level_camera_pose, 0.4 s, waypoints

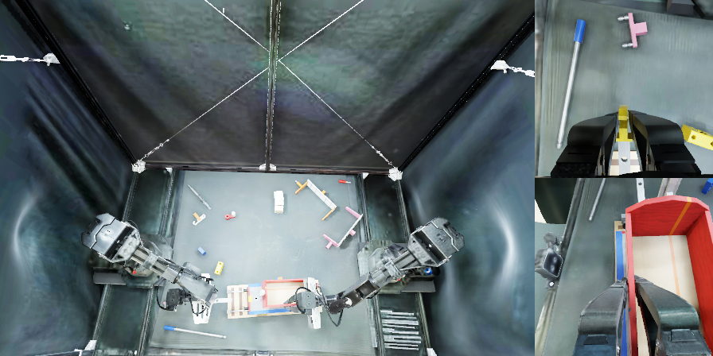R 91 1092 69, -84 55 -5, -6 1 100, 5. L -205 1143 85, -26 97 -3, -6 1 100, 8. Camera 1235, 2 89 45, 100 -2 0
R523773267416555495494501600005 L449786271474597497494501600008

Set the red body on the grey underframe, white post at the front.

R523774267416555497494497600000 L449786271474597497493501600000
